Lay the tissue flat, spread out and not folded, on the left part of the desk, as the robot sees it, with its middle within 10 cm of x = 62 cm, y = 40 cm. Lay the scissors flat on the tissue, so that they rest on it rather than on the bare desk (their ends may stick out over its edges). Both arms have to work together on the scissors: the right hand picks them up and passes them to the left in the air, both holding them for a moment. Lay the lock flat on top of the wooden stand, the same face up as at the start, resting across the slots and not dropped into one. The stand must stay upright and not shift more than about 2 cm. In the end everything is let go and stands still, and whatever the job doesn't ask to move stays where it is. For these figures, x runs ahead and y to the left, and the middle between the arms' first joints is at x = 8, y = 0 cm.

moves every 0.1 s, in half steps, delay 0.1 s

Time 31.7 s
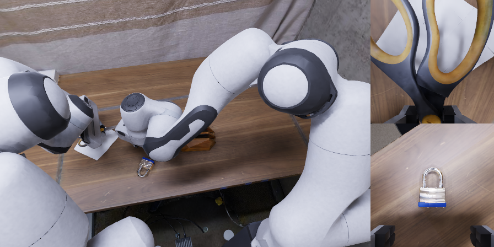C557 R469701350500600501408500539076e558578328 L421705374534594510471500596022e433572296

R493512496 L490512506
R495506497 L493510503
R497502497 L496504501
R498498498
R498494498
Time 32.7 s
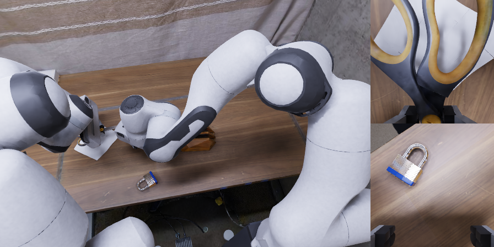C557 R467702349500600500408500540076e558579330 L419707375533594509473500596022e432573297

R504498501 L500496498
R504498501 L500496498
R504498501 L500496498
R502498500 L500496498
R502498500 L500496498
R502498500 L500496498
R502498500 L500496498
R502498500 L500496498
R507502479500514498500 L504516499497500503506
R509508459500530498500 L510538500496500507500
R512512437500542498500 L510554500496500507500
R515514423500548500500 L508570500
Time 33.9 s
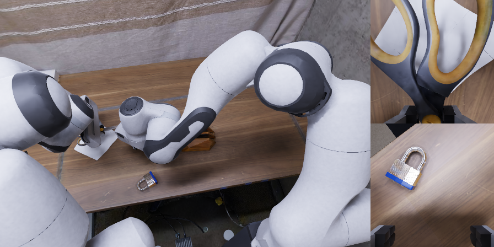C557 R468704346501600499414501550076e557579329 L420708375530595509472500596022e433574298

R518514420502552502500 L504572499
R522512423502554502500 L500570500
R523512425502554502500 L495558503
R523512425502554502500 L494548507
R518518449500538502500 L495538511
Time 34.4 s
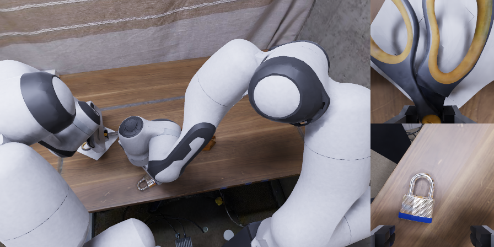C557 R470707331501600500436500576076e552576323 L421716373529595508471501596022e432577302

R513524470500522502500 L495532513
R509530490500510502500 L495528513
R506536499499506504500 L495526511
R504540499 L495526511
R501544494 L496526509
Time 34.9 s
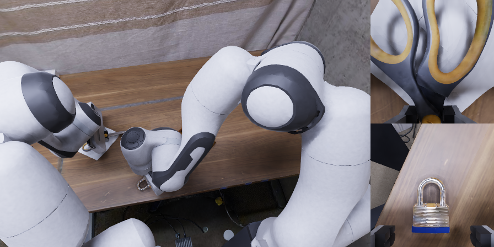C557 R471711329501600503443499582076e549576321 L421717374529595508471501596022e431579303

R498540489495500503500 L496524509
R496540489493500503500 L498518508
R492538490493500503500 L499510506
R491538494495500505500
R489534495495500505500 L500496500
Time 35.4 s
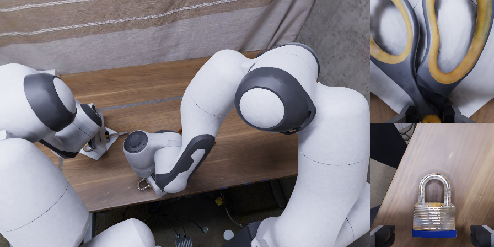C557 R473714328502600502443499582076e547577321 L421721375530595508472501596022e430581305

R487536495495502505500 L500492498
R487536495495502503500 L501492496
R486532497495502503500 L501494496
R486530497495500503500 L501494496
R486528497495500505500 L501494496
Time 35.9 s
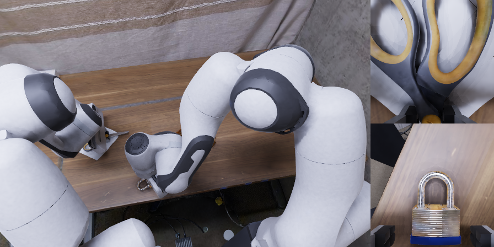C557 R473717328502600502443500582076e546579322 L420721375530595508472501596022e430582305

R486524497495500505495 L501494496
R487524495495500505495 L501494496
R489522495495500503493 L501494496
R489520495495500503495 L501494496
R488520497497500503494 L501494496
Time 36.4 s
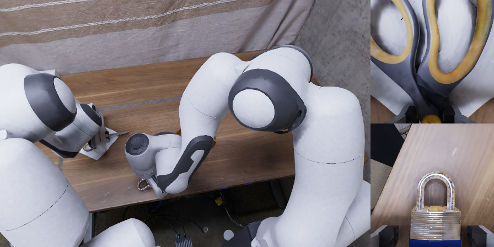C557 R473718328502600502443500582065e545580323 L420721375530595508472501596022e430582305

R488520497 L501494494
R488518497 L501496494
R493514496 L502498492
R494508499 L501500494
L501500496
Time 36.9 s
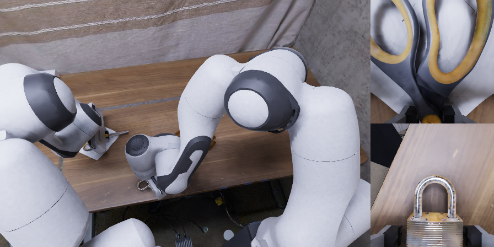C557 R471721327501600500443500582061e544582324 L420720375529595508473501596022e430581305

hold
R502494500500500500495 L500500500500500498516
R502494500500500500495 L500500500500500498516
R502494500500500500493 L500500500500500498511
R504494499500500500493
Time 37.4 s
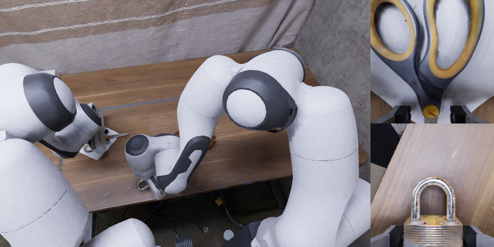C557 R471721327500600500443500582054e544583325 L420720375529595508473501596038e430581304

R504494499500500500493
R504494499500500500493
R504494499500500500495
R504494499500500500495
R504494499500500500506
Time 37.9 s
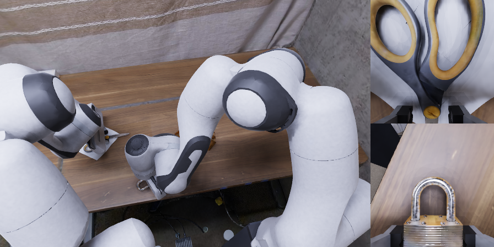C557 R471721327500600500443500582052e544583325 L420720375530595508473501596035e430581304

R504494499
R504496499
R504496499
R504496499
R502496498
R502496500
R500496500
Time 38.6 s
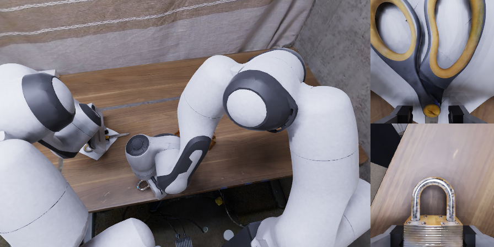C557 R471721327500600500443500582052e544582324 L420720375530595508473501596035e430581304

R498496502
R498496502
hold
hold
hold
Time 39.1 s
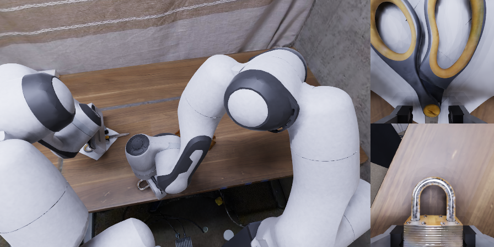C557 R471720327500600500443500582052e545581324 L421720375530595508473501596035e430581304

hold
R507472506500506500500 L494482499
R512444511500512500500 L486462497
R534404532500524500500 L479436495
R556372554502530498500 L473414494
R591392586503532497500 L466390488
R620422611505534495500 L461374483
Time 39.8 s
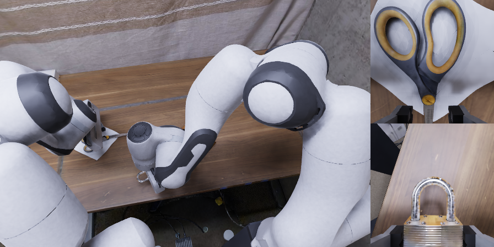C557 R474708332498600498455501589052e552575321 L418713375532594509472500596035e431577301

R636462623503534495500 L460374477
R638486626499534496500 L463380473497500505500
R629498626498534500500 L475418474497500505500
R621500626498534502500 L485456476494500507500
R608500619500532502500 L494486480494500507500
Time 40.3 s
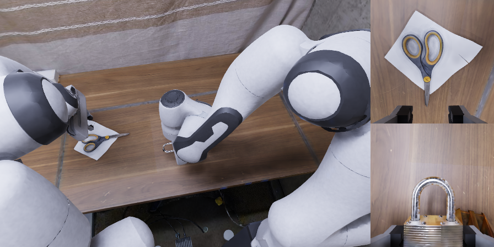C557 R502701359501600500481500598052e568566316 L412691375533594511472499596035e436567290

R598498610500528502500 L496502483494500507500
R565510582500520502500 L495506487494500507500
R536520559500512502500 L494504490494500507500
R507524534 L493500494495500505500
R490530518 L497498497
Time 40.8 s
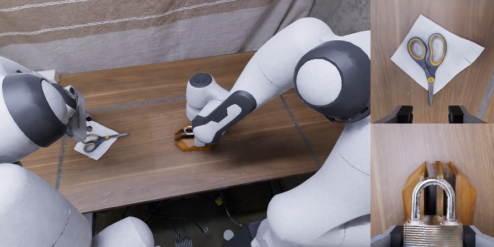C557 R518701373501600501496500600052e574566318 L412692373532594509473500596035e437566289

R481532512
R479534512
R480534514 L502496502
R482532516
R483530519
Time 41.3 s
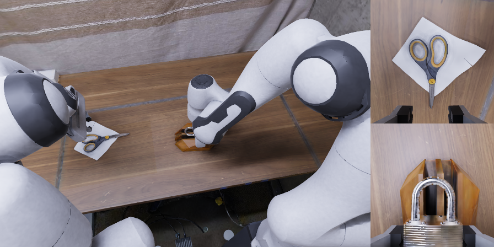C557 R518704372501600500496500600052e573567320 L412692372530595508473501596035e437566289

R483528519
R483528519
R483528519
R484528517
R484526517
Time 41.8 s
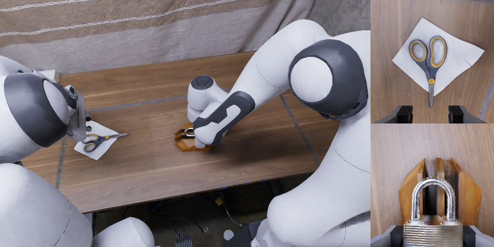C557 R518705372500600499496501600052e573568321 L411692372530595508473501596035e437566289

R484524517
R484524517
R483522519
R484520515
R488516509
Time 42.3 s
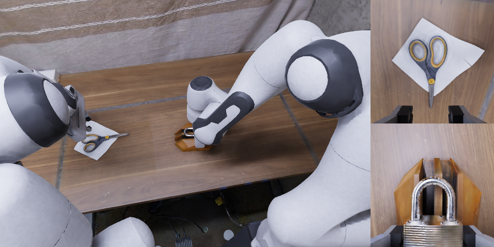C557 R517707374500600500495500600052e572569323 L411692372530595508473501596035e437566289

R495510505
hold
R502496500
R502492498
R502492498
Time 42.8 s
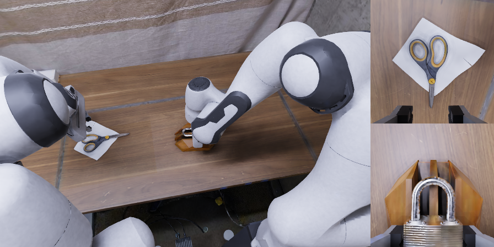C557 R516709375500600499495501600052e572571326 L412692372530595508473501596035e437566289

R503492497
R503492497
R503492497
R503492497
R503492497
R503492497
R503494495
R503496495
R504500493
R503500495
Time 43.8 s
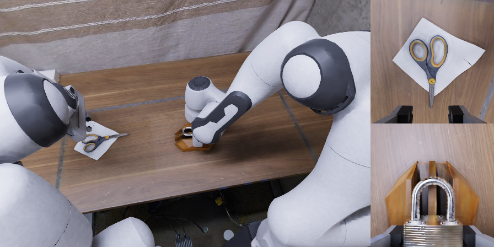C557 R516708375500600500495500600052e572571325 L412692372530595507473501596035e437566289

hold
hold
hold
hold
R500500502500500500520
R500500502500500500520
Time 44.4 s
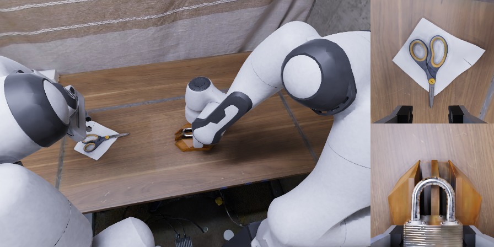C557 R516708374500600500495500600058e572570325 L412692372530595508473501596035e437566289

R500502502500500500512
R500504500
R500506498
R500508498
R500508498
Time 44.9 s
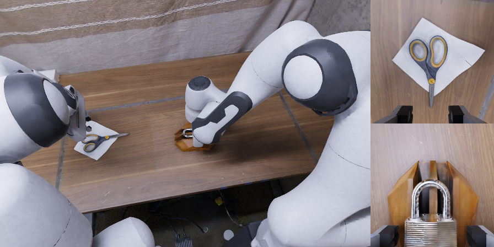C557 R516708374500600500495500600069e573569322 L411692372530595508473501596035e437566289

R500506498
R500482498
R500458500
R514416501
R530378503
R545366502
R556370498502494498500
R547412492503494497500
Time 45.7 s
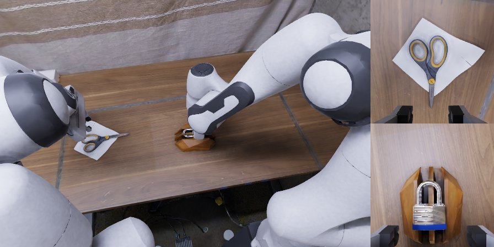C557 R518691376499600499497501600069e575563313 L411692372530595508473501596035e437566289

R531452489502494498500
R517482489
R506498491
R503502495497496503500
R502500498497496503500
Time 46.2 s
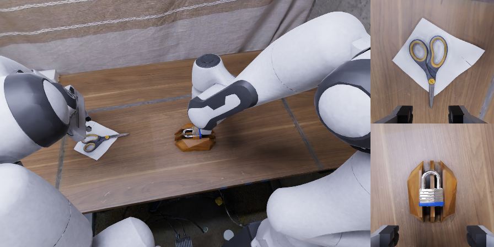C557 R522685375502600501496499600069e574558303 L411692372530595508473501596035e437566289

hold
hold
hold
hold
hold
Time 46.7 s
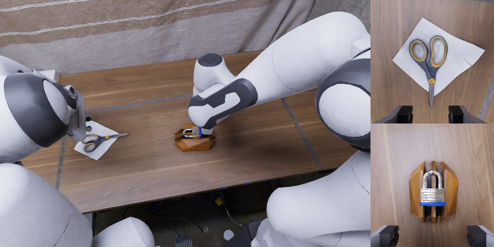C557 R523685375500600499495501600069e575558303 L411692372530595508473501596035e437566289

hold
hold
hold
hold
hold
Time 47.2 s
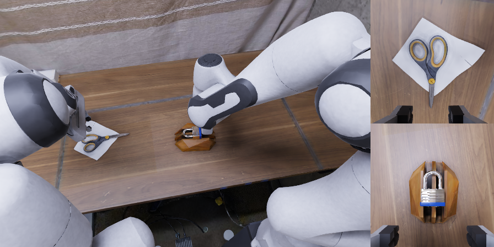C557 R522685375500600499495501600069e575558303 L411692372530595508473501596035e437566289

hold
hold
hold
hold
hold
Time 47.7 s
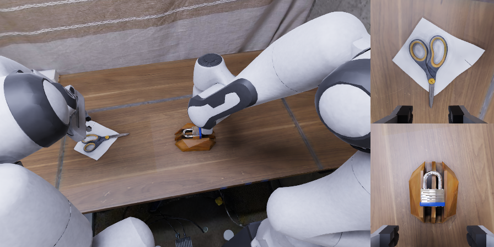C557 R522685375500600500495500600069e575558303 L411692372530595508473501596035e437566289

hold
hold
hold
hold
hold
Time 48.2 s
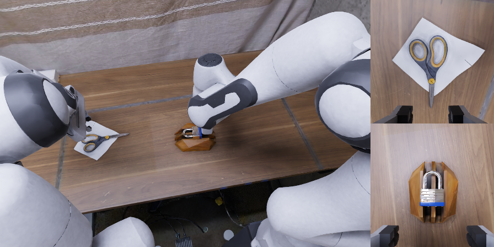C557 R522684375500600500495500600069e575558302 L411692372530595508473501596035e437566289

done
